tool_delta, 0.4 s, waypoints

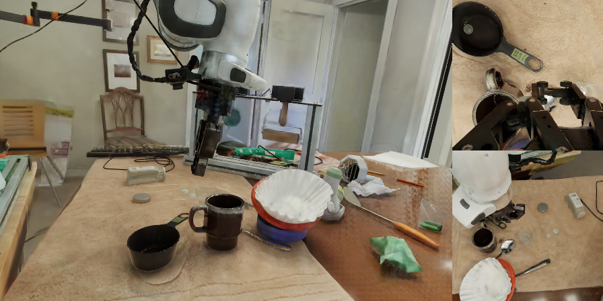R -43 166 553, -17 98 -6, -17 3 98, 38. Camera 295, 2 22 97, 100 -7 0

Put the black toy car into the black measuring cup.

R565397552489496543463
